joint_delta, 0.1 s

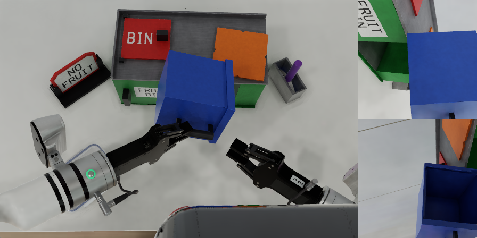R joints -1 83 17 89 32 49 -85, 241 -51 217, 59 81 -4, -21 10 -97, 22. L joints -20 -70 -12 -110 -73 -26 116, 275 36 214, 49 -81 -32, 23 -24 94, 13. Camera 101 44 791, 32 -1 -95, -2 -100 0

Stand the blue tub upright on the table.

R500500500500500500500501 L611419445475442540583487
